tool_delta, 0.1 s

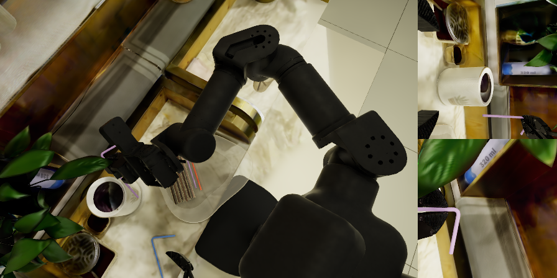R -287 669 120, -73 67 16, 52 38 77, 5. L -168 775 -171, -76 26 59, 62 0 79, 105. Camera 950, 0 96 27, 100 0 0

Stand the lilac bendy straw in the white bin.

R524459510508513489497
